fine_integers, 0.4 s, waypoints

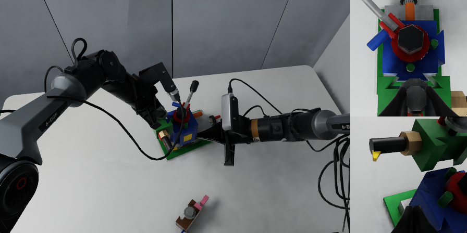R 315 -68 138, 28 83 -48, 95 -17 26, 0. L 378 39 188, 11 -48 -87, -96 -27 2, 17. Camera 10 48 710, 55 -8 -83, -14 -99 0
31535,-6758,13822,-16904,-16528,-12544,0,37849,3907,18846,22032,-16631,5558,1677

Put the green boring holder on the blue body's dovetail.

33439,-9353,15702,-19050,-11991,-12217,0,38186,3705,18641,22062,-16627,5680,0
